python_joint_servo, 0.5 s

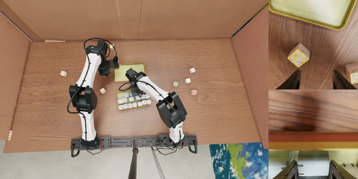R joints 34 119 86 -61 -1 26, 314 -40 35, -2 -1 -100, 15 -99 1, 41. L joints -10 133 124 -81 0 63, 448 176 97, -1 0 -100, -96 -29 1, 36. Camera 65 1 932, 29 -1 -96, -4 -100 0
right.servo_j([0.601, 2.084, 1.500, -1.060, -0.009, 0.451])
right.gripper.move(0.041)
left.servo_j([-0.170, 2.325, 2.156, -1.410, -0.008, 1.092])
left.gripper.move(0.036)

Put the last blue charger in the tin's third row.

right.servo_j([0.598, 1.941, 1.495, -1.096, -0.017, 0.462])
right.gripper.move(0.040)
left.servo_j([-0.170, 2.325, 2.154, -1.410, -0.008, 1.092])
